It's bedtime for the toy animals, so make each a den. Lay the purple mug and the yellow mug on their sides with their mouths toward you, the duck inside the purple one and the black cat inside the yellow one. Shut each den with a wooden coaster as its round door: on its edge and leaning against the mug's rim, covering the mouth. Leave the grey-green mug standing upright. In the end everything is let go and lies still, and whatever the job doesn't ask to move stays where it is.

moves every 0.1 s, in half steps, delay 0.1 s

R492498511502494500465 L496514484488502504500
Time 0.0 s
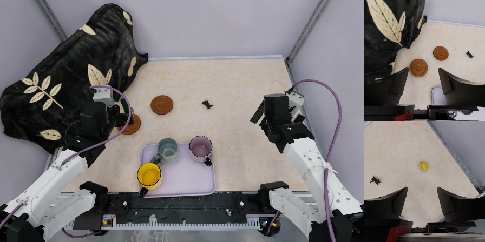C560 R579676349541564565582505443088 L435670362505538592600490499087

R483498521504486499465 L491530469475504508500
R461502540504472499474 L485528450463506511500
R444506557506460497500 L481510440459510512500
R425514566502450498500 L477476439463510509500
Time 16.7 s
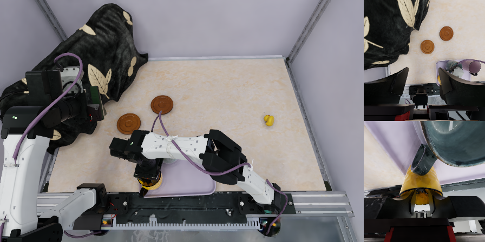C560 R463702301501600499598498480033 L421646344506572570600494498087

R498496512503502506490
R499496510503502506490
R499496510
R497496508
R497494507
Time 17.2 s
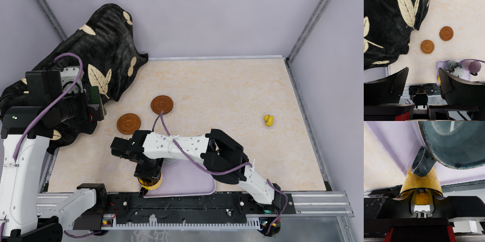C560 R463702302500600499598500479033 L421646344506572570600494498087

R499494504
R500494502
R500494502
R500494502
R500496502
R500496502
R498496502
R500496502
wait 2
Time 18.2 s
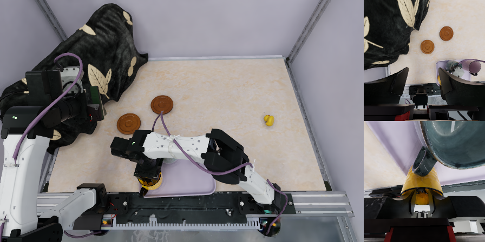C560 R462702302499600500598501479033 L421646344506572570600494498087

hold
hold
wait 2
R502500498500498500514 L498500500500500500460
R502500498500498500512 L500500500500500500460
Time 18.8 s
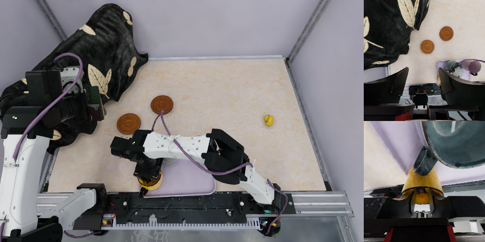C560 R462702302498600501598502479033 L421646344506572570600494498082

R502500498500500500511 L500500500500500500460
R500504498 L500500500500500500483
R500508498 L500500500500500500487
R498508498
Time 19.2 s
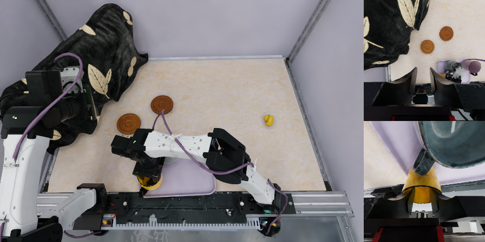C560 R463701303498600501598502479043 L421646344506572570600494498034

R500508498
R500508498
R500508498
R500506498
R500506498
R508502497497500494500
R511498494497500492500
R523478493496500488500
R533458489495500482500
R533428489495500482500
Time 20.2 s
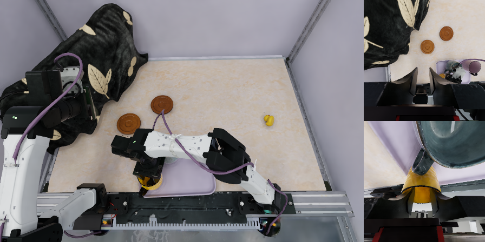C560 R463700302499600501598501479043 L421646344506572570600494498032

R531408489496500484500
R529428490496500486500
R516446500500500498500
R501462510505500509500
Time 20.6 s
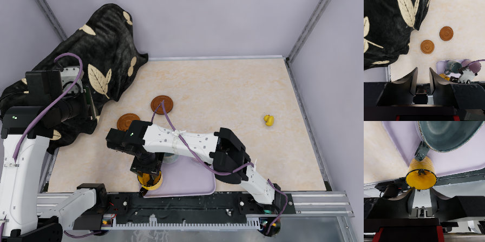C560 R464689302500600500598500479043 L421646344506572570600494498032

R481456523509500523500 L498510488492496501500
R467444535515500534500 L498522474484490502500
R500440538517500530500 L506534461476488501500
R538446539516502524500 L515546449468488501500
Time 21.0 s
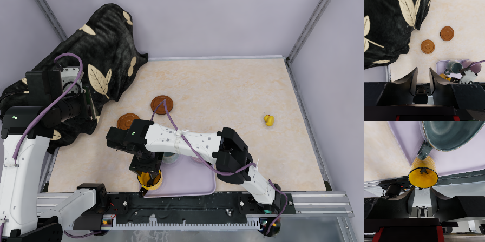C560 R462687303494600502598506479043 L420646344504572569600494500032

R574456538516502514500 L522554442464490499500
R561462533514502510500 L515546449468490501500
R557464532516500510500 L521550448466492501500
R560470534516500510500 L527550448464494501500
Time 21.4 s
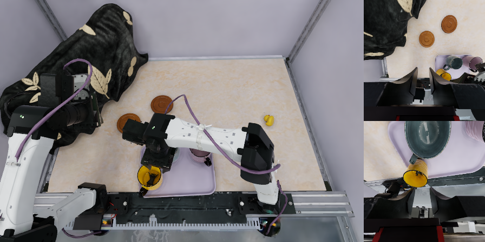C560 R472682308489599507596512476043 L424651338503580560600494503032

R581478531515500506500 L538556442460498500500
R567474527513500506500 L527548450466496501500
R563468533517500508500 L527548448464496501500
R566472535517500508500 L530548445464496503500
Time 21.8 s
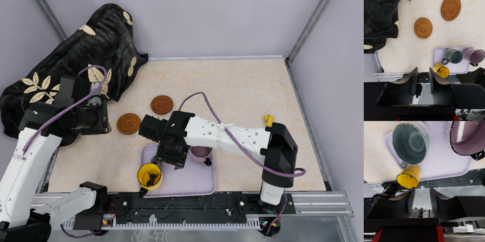C560 R483680310488599511596515475043 L430657333505587549600493502032

R582480533519500503500 L540554440460500502500
R567478529515500504500 L529546447464498503500
R567474533519500503500 L526546446464498503500
R570476534519500503500 L530544445464498503500
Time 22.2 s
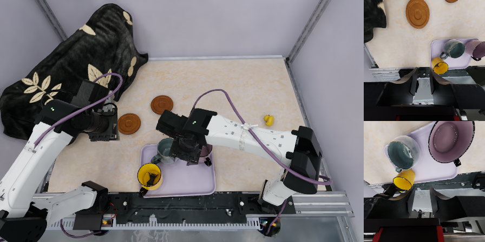C560 R494678313486598517595518473043 L436663328506593537600493501032

R586482534520500499500 L541552435460502502500
R569480528518500499500 L532542443464500501500
R569478530520500499500 L532542441462500502500
R573480530520500497500 L535542438462500500500
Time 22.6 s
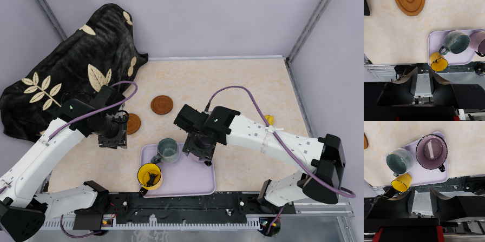C560 R505675317486596523594521472043 L442670323506597525600494500032

R589486531520500495500 L542550431456504500500
R573484532518500497500 L533540439462502502500
R573480532520498495500 L534538440462500502500
R575482529519498493500 L538538440462500500500
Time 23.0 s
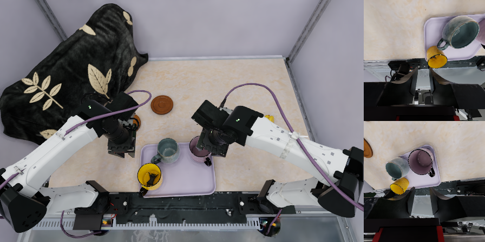C560 R516673321486594531593523471043 L448676316506599510600494498032

R588484532521498491500 L545546433458502500500
R572486526517498491500 L536536444464502499500
R573482528519498491500 L523528450470504504500
R575484529519498489500 L508522456475504508500
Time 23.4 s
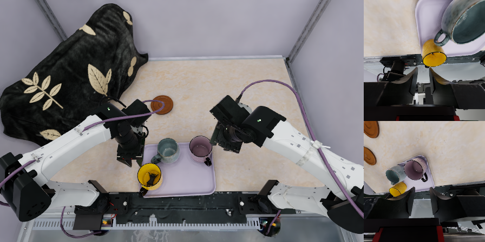C560 R527670325487591538592525470043 L454683310506600496600494497032

R589488531520500487500 L499528452474508514500
R571486526519500489500 L496522456476506514500
R567482529520498487500 L493512467481504511500
R567480533520498487500 L494500475487500506500
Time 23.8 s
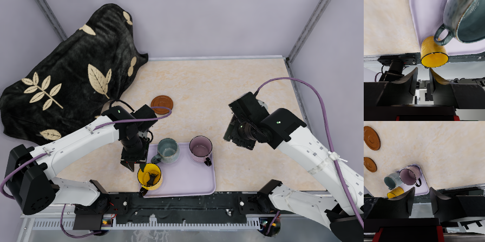C560 R538668328491589546592525469043 L455687307502599489600497494032

R583482540522500485500 L493498479489500506500
R566482535518500487500 L493498477489500506500
R561478533520498487500 L493498477489500506500
R562478537520498487500 L493498477489500506500
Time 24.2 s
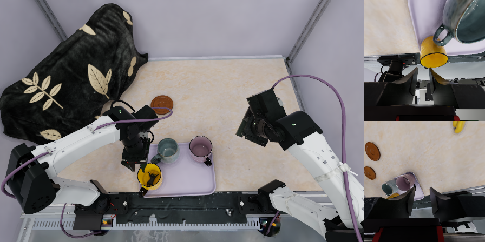C560 R550666332498585552591523467043 L455687307502599488600497494032

R577474545524502484500 L491498481489500506500
R560476538521500489500 L490498485491500505500
R556474536520498487500 L493498491494500503500
R556474538520498485500 L495498497
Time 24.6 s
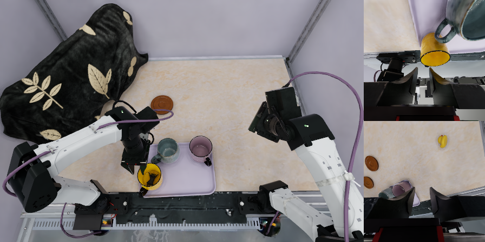C560 R561664336506581559591520463043 L455687304500599484600499494032

R573472544522504483500
R560474540518502487500
R558470540520502485500
R561468542520502483500
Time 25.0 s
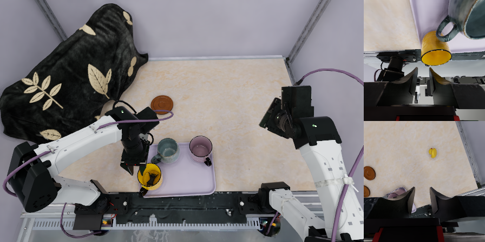C560 R572662340515576563590516458043 L454687304500598483600499494032

R575466546521506481500
R563470541518504483500
R563470541517504481500
R557470542515504482500
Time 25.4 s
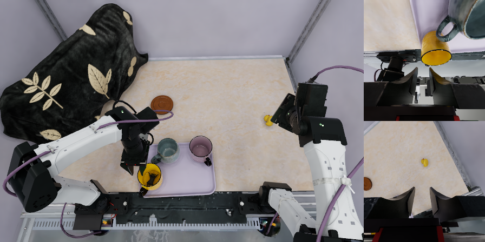C560 R582659343525571565587512453043 L454687304500598483600499494032

R560470540515506482500
R560470538514506482500
R552470535514504482500
R537472529512502486500
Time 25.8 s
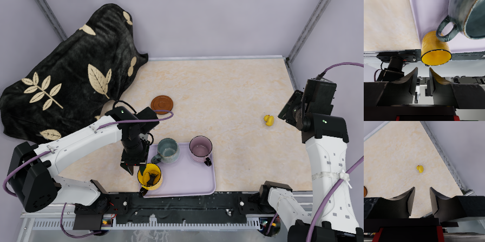C560 R590658346533568566586508449043 L454687304500598483600499494032

R532474524510504488500
R531480518509504491500
R533484515507506493500
R532484513505508493500
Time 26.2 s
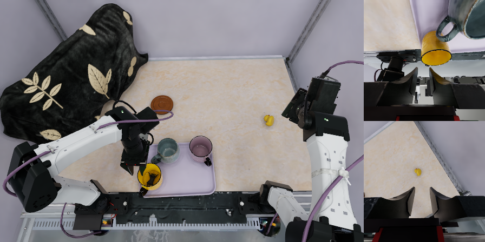C560 R594657347536566566585506447043 L454687304500598483600499494032

R528486514505506495500
R526486514503506495500
R526484514505506493500
R520480515507502493500
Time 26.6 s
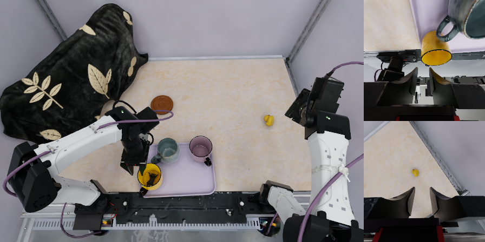C560 R597659347538567563583506444043 L454687304500598483600499493032

R516476516507502493500
R514474516509500493500
R512476516509500493500
R512474516509500493500
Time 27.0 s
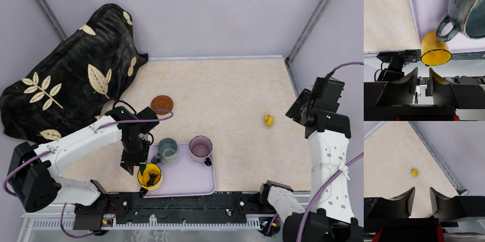C560 R597659347539568562582505443043 L454687304500599483600499493032

R512474516509500493500
R512476514507500495500
R510478511507500495500
R507482507506500497500
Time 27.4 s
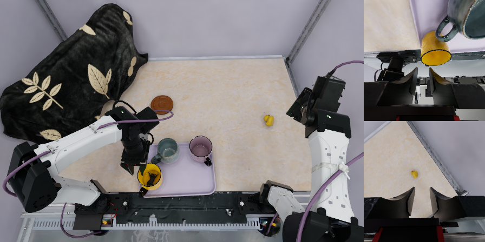C560 R598658348540566564582505443043 L454687304500599483600499493032

R501490504
R498496500
hold
hold
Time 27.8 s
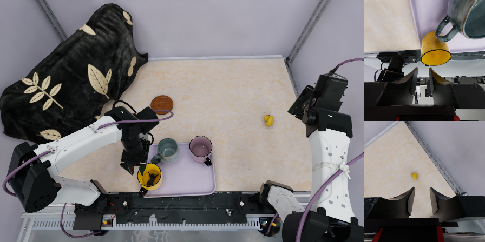C560 R599656349541564565582505443043 L454687304500599483600499493032

hold
L505508505504500497500
L512518512507500495500
L510534511507500495500
L505542507505500495500
L501536506
L501532506
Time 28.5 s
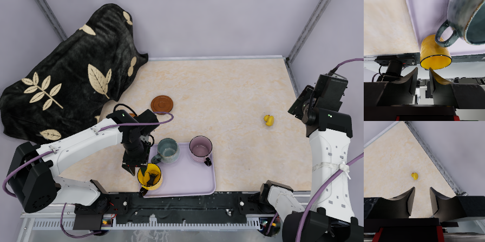C560 R599656349541564565582505443043 L455691304502599484600497493032

L503526508
L503526506
L501522504502498500500
L498518500500498502500
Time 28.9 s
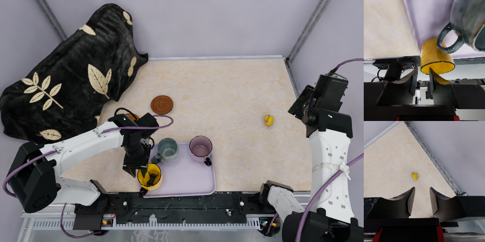C560 R599656349541564565582505443043 L454695304502599485600497493032

L495516497499498504500
L491516493495498505500
L491514493495498505500
L493512497497498505500
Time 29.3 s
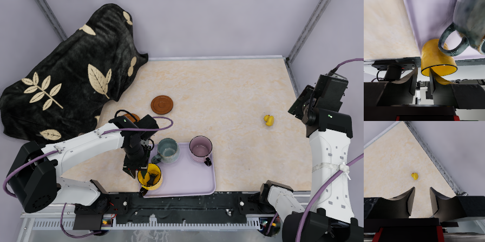C560 R599656349541564565582505443043 L454697303502599485600497493032

L496508499
L498508500
L498506500
L498506498
L498506498
L498506498
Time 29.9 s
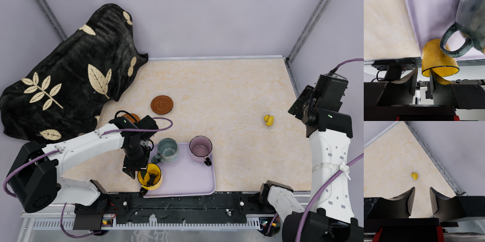C560 R599656349541564565582505443043 L453698303501599484600497493032

L498504500
hold
hold
hold
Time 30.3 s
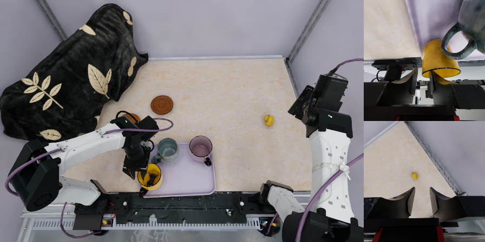C560 R599656349541564565582505443043 L453698303500599483600498493032

hold
L500500500500500500468
L500500500500500500468
L500500500500500500478
L498498500500500502492
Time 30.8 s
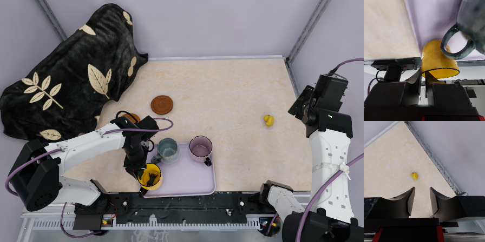C560 R599656349541564565582505443043 L454699303501599483600498494009

L498498500500500502492
L498498498500500502492
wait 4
L493494495496500503492
L489488492495500505492
L484472484493500507492
L479454479489502510492
L478430477489502510492
L480410477489500508492
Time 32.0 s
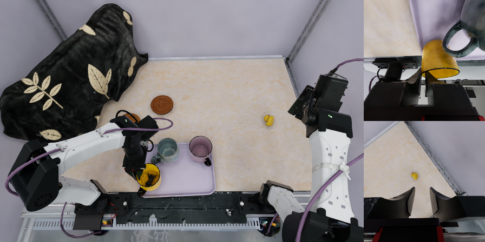C560 R599656349541564565582505443043 L452697302498598482600501494009

L487404492503508504492
L495402509516514498492
L502404516527522494492
L508408515533530493492
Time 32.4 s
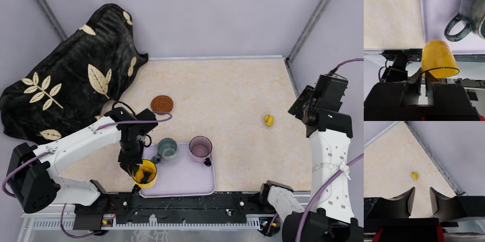C560 R599656349541564565582505443043 L451685304494599485600505492009

L514412514538536495492
L517416518540538494492
L526418527542540494492
L531420534544538494492
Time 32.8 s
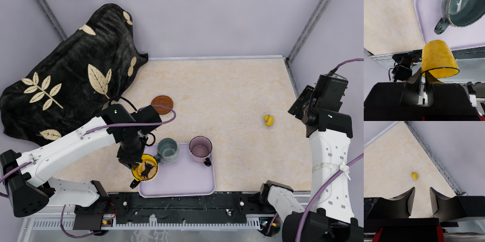C560 R599656349541564565582505443043 L454674306494600503597507477009

L541422543547538493492
L549426547547538493492
L561432556550538495492
L569436561550536495492
